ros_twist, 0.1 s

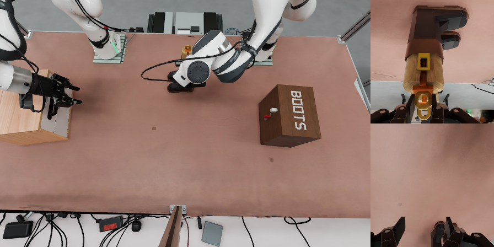R 489 -453 286, -19 44 -88, -94 -33 4, 66. L 278 40 271, -71 -8 -70, 9 -100 2, 28. Camera 836 32 936, -32 -1 -95, -2 100 0

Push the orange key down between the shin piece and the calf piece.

right_twist: {linear: {x: 0.000, y: 0.000, z: 0.000}, angular: {x: 0.00, y: 0.00, z: 0.00}}
right_gripper: {position: 0.066}
left_twist: {linear: {x: -0.002, y: -0.003, z: -0.004}, angular: {x: 0.00, y: 0.00, z: 0.00}}
left_gripper: {position: 0.000}
